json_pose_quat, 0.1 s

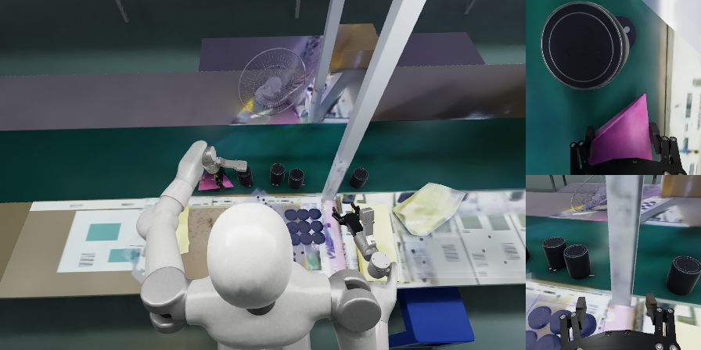R 366 -329 177, 94 24 -25, 25 -97 1, 71. L 574 175 47, 11 -17 -98, -99 -2 -10, 66. Camera -93 -13 1235, 50 0 -86, -1 -100 -1
{"right": {"position": [0.366, -0.329, 0.177], "rotation": [0.076, -0.785, -0.103, -0.606], "gripper": 0.071}, "left": {"position": [0.574, 0.175, 0.047], "rotation": [0.025, 0.706, -0.701, 0.099], "gripper": 0.066}}

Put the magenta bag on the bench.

{"left": {"position": [0.544, 0.192, 0.049], "gripper": 0.059}}
